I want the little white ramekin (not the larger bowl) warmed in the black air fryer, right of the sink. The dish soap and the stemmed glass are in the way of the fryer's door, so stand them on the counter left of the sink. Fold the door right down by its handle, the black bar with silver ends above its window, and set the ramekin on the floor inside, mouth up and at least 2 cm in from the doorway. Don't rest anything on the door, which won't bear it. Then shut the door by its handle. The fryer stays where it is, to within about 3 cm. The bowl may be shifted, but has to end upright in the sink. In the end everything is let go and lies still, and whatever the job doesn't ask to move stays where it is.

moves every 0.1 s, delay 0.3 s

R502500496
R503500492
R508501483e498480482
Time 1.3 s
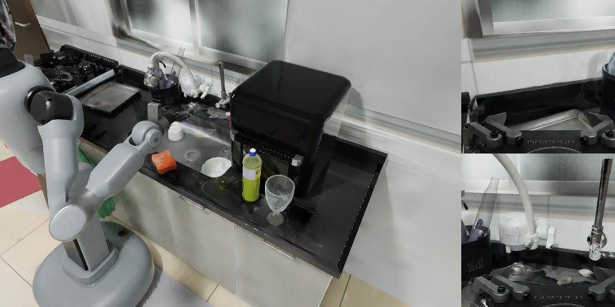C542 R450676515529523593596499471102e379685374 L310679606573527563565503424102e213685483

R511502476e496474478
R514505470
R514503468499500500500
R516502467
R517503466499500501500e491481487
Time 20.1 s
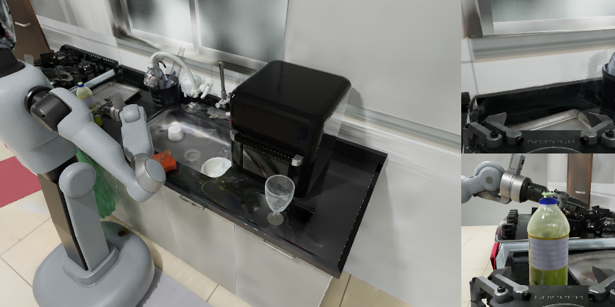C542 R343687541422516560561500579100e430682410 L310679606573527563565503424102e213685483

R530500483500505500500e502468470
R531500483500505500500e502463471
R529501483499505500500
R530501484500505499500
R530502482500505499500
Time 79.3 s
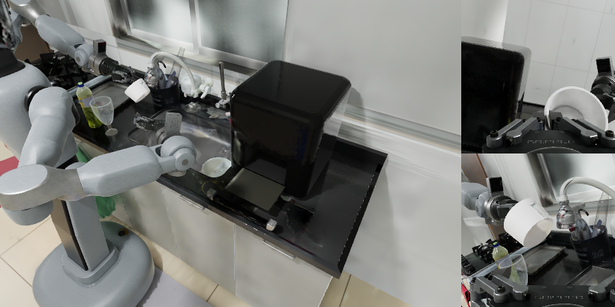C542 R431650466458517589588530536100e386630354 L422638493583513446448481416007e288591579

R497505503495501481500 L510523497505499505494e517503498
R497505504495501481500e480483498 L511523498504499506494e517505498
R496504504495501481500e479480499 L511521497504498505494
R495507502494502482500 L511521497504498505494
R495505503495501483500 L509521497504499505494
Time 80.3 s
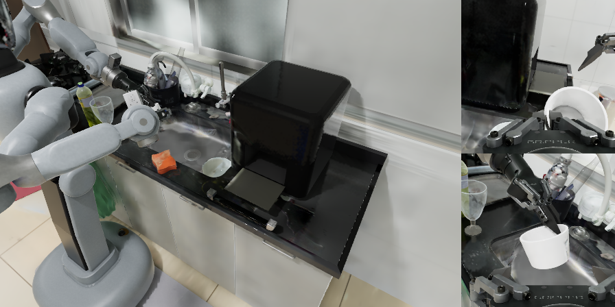C542 R430656468488553584592474529100e368621352 L432662490580536453455485412007e305591574

R498501502499500494500 L504506499501500501494
R499500502499500495500 L504507500501499502494e503511504
R499501501499500495500 L503507501502499502494e503514505
R499501501499500494500 L503505499501500502494
R499500502499500496500 L503502501
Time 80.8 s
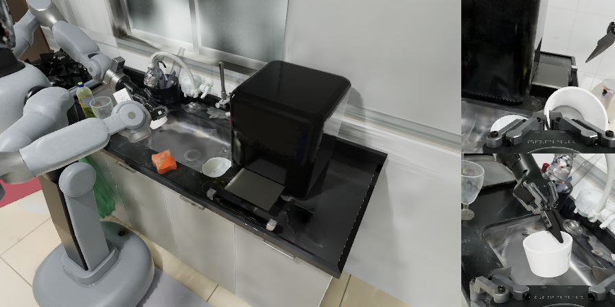C542 R430658468495557582589466529100e363619352 L434666489580540455457486411007e308594574

R499499502 L502500501
Le499506502
Le499506502
hold
L501499502
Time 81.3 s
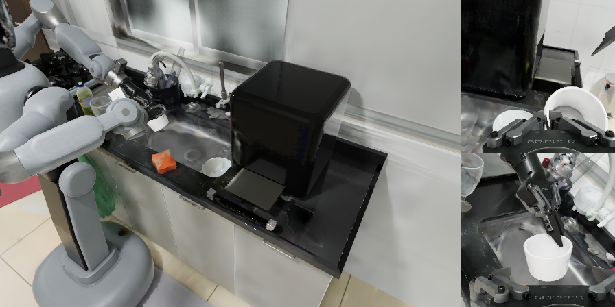C542 R429658469498558581587462530100e361620352 L434667489579542455457486411007e309597575

hold
hold
hold
hold
hold
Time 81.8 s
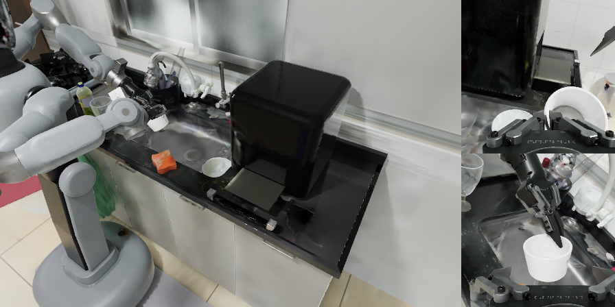C542 R429658469498558581587461530100e361620352 L435667489579542455457486411007e309598575

R500502502
R499505505
R498510512
R497514517
R495517519501499501500
R495516519
R495511513
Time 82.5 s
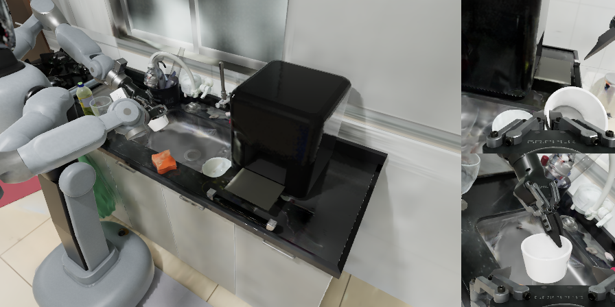C542 R430660472499558581587461529100e363620352 L435667489579542455457486411007e309598575

R496508510
R498509510
R497509511
R497505507
R498504505
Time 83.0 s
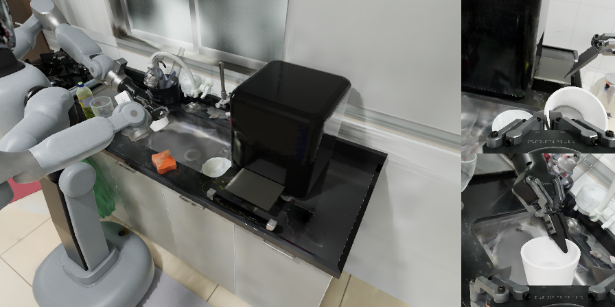C542 R429666479499558582587461529100e369620352 L435667489579542455457486411007e309598575

R499505505
R498505506
R498505506
R498504506
R498504505
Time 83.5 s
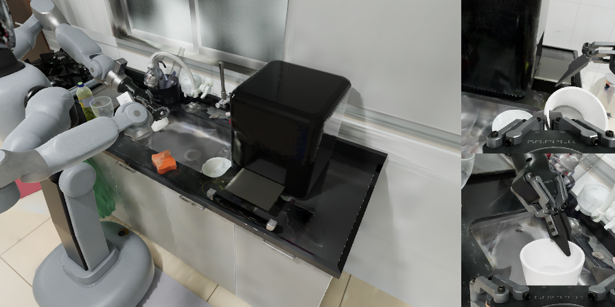C542 R429669482499558582587461529100e372620352 L435667489579542455457486411007e309598575

R499503503501499500492
R499502501501499500492
R500500500500500501484
R501499500500500501484
R501499500500500500484
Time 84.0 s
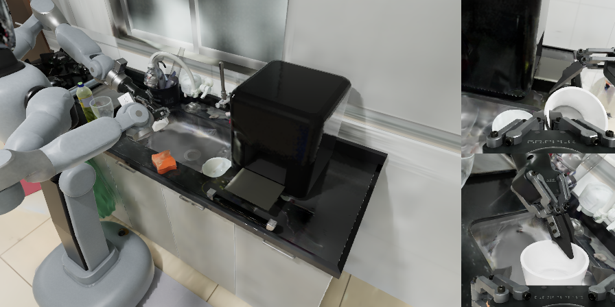C542 R428671484498557582587461530094e375620352 L435667489579542455457486411007e309598575

R500500500500500500484
R499500500500500500484
R499500500500500500484
R499500500500500500492
R499500500500500500492
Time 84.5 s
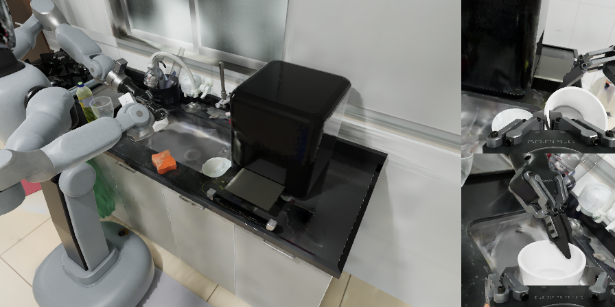C542 R429670484498557582587461529078e375620352 L434667489579542455457486411007e309599575

R499500500500500500492
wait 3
L500500500500500500518
L500500500500500500518
L500501500500500500515
R502500500 L499503500500500500505
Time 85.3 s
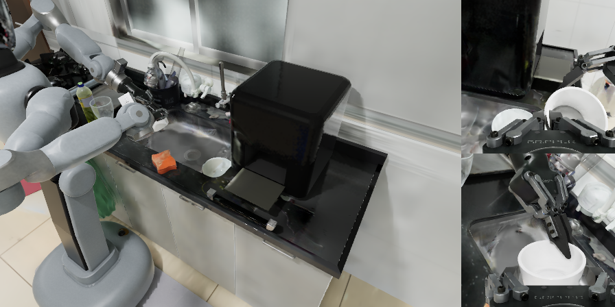C542 R429670484498557582587461529078e375620352 L434667489579542455457486411008e309599575

R502500500 L499503500
R502500500 L498503500
L498502500
L495500501
L492498503
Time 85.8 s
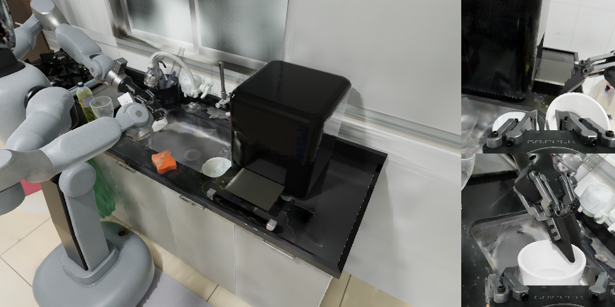C542 R428671485498557582587461530078e375620352 L435666489579541455457486411024e308598576

L485493508
L479490511
L474488513500500500540e467500510
L471488513500500500540e463500510
R504501497 L471486512500500500540
R507501494 L471486512501500499540
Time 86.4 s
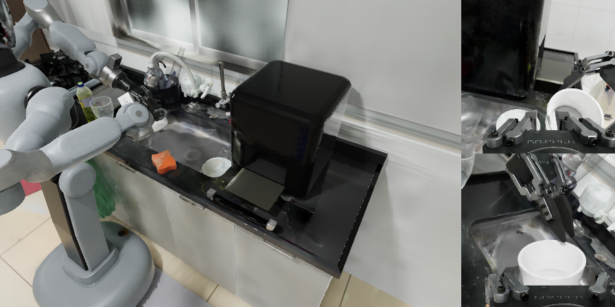C542 R428671485498557582587461530078e375620352 L427663495580542456458486410035e298597578

R513502488 L471487513501500499537
R519504483 L470489514501500500524
R525505478501502501490 L470488514501499499510
R527505477501503501490 L471488515
R529505477502505502490e499493501 L470490513500500499500
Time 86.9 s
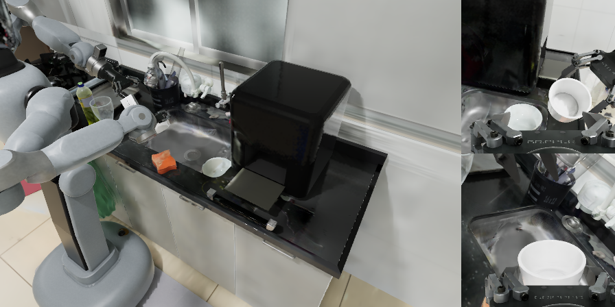C542 R432671481498557582587461530078e375620352 L414656502581541457458487410096e280595581

R530505478502506503490e500492501 L471489515
R530506477502508504490 L471489514501499499500
R530504479503509504490 L472488515
R529504480504509503490 L471489514500499499500
R530504479504509503490 L472488516
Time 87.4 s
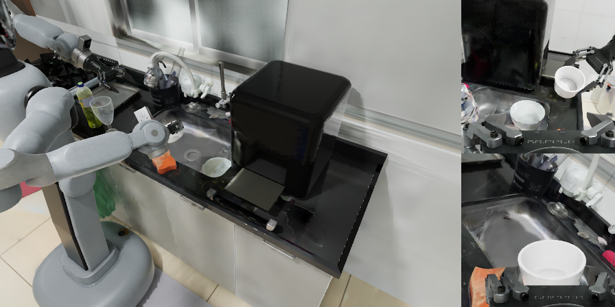C542 R445674470502555583590463522078e375618353 L400650511582540459460489409102e258597579

R530504479503509504490e504496501 L472489515501499499500
R530504479503509504490e506494501 L473488516
R530505480503509504490 L472489516501499499500
R530505480504509504490 L473489519501498498500
R530505481504509503490 L474491519501497498500
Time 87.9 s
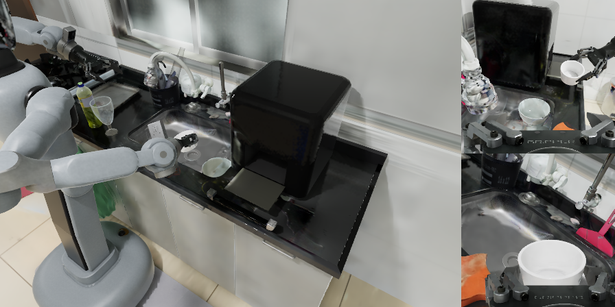C542 R460676460512550586595469505078e375619352 L385644520584539461462490408102e235603572

R530505481504509503490 L475492520501497498500
R530505482504508504490e512500502 L475493521501497498500
R531505483504508504490e513499502 L476494524501496498500
R531507483503509503490 L478495525502495498500
R531507483504509503490 L479496527502494498500
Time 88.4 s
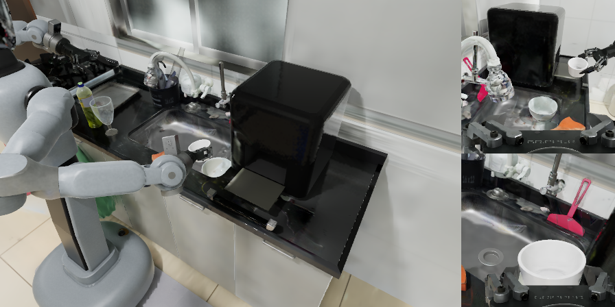C542 R475679449523546586596476488078e378620353 L371639530586537465465493406102e216615562

R531507484505508504490 L479496528502494498500
R532508484504509504490 L480496529502494497500
R532509485504509503490 L481497530502493497500
R531509487504508503490 L481498530502493498500
R532510488505508503490e519503505 L481498529502494498500
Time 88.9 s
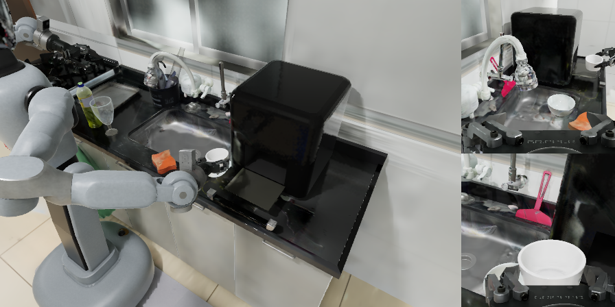C542 R493683440534541584594484469078e385622354 L359638545591534476475498403102e204631549

R533509488505509503490e520502505 L481497530502493497500
R531512487504508504490 L480498531502493497500
R531511488504508503490 L480499530502493498500
R530510490504508503490 L481499531502493498500
R528509491504507503490 L480499530502493497500e493504481
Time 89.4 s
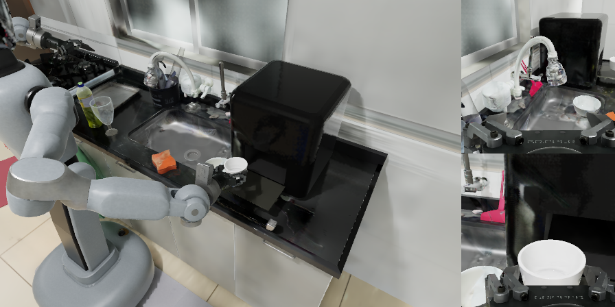C542 R507687433544537582589492455078e393625355 L350637559594532487486502401102e199642539

R520506494503505501490 L481498528502494497500e493500482
R512503496502503500490 L484499525502495499500
R506501499 L488499520502496499500
R503499501 L490499516501496498500
R501498502 L491499513501497498500
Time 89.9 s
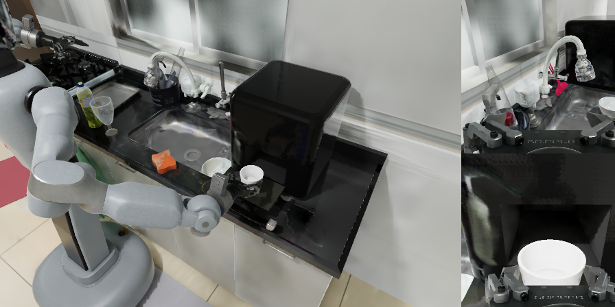C542 R520692428552535578583499445078e400629358 L340637573596528499497506400102e196646529

R500497502 L493499511501498499500e496492493
R500497502 L494499509501498500500e496489494
R500498503 L495500507
R500498503 L497499505501499499500
R500498502 L497499506
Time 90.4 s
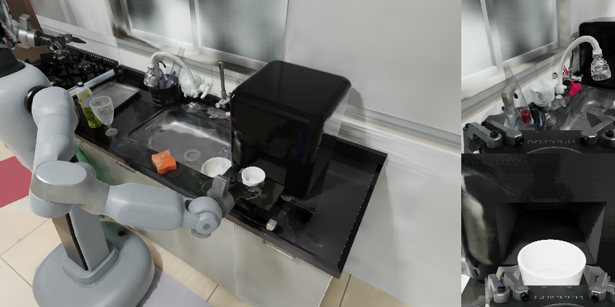C542 R521693427553534578583499444078e400629358 L335637581596527505503508400102e195646526

L496500506500498500500
L495500507e497493495
L497500504e497492496
L499499502
hold
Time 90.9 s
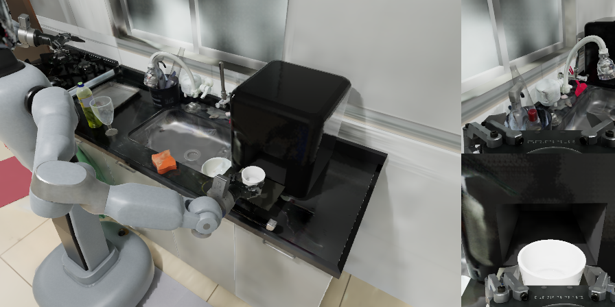C542 R521693428553534578583499444078e400629358 L334637583596526507505508400102e194645525

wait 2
R503500504
R505502507
R509504514
R513507517
R515508523
